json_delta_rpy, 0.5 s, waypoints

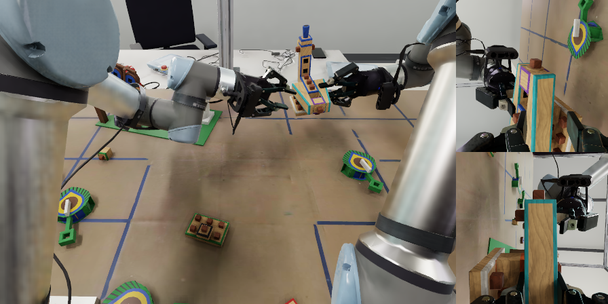R 617 -296 218, -10 98 -14, -4 14 99, 32. L 559 -184 224, 22 -91 -34, -11 33 -94, 44. Camera -67 -31 587, 74 2 -67, 2 -100 -1

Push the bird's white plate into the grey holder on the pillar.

{"right": {"position": {"x": 1.1, "y": -0.5, "z": 0.9}, "rotation": {"roll": 0.0, "pitch": -0.1, "yaw": 0.0}, "grip": 0.00}, "left": {"position": {"x": 32.9, "y": -18.9, "z": 18.9}, "rotation": {"roll": 18.9, "pitch": -8.1, "yaw": 3.9}}}
